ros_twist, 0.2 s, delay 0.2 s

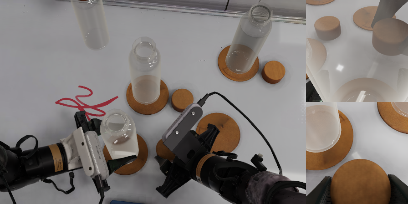R 262 -51 66, 39 52 -76, 82 -57 3, 49. L 266 40 77, 40 -83 -40, -90 -43 -1, 62. Camera 68 -36 855, 35 3 -94, 9 -100 0

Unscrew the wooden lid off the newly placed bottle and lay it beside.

right_twist: {linear: {x: 0.004, y: 0.011, z: -0.055}, angular: {x: 0.01, y: -0.01, z: 0.01}}
right_gripper: {position: 0.035}
left_twist: {linear: {x: 0.000, y: 0.000, z: 0.000}, angular: {x: 0.00, y: 0.00, z: 0.00}}
left_gripper: {position: 0.045}
